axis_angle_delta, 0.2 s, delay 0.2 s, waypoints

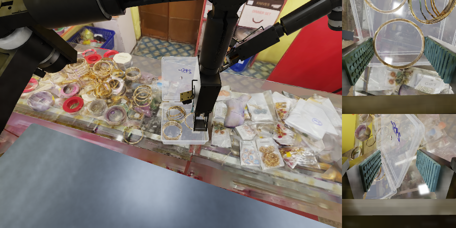R 531 39 125, -23 71 -66, 90 -11 -43, 47. L 377 26 63, -1 0 -100, 95 30 -1, 64. Base. Head 19 57. Camera 108 19 497, 52 17 -84, 32 -95 1

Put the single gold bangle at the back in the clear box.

right position: 0.1 0.0 0.0; rotation: -0.07 -0.01 -1.00 0.2; gripper: 5.0
left position: 0.0 0.2 -2.1; rotation: 0.02 0.20 0.98 0.9; gripper: 6.0
base: 0.0 0.0 0.0
head: -0.2 -0.2
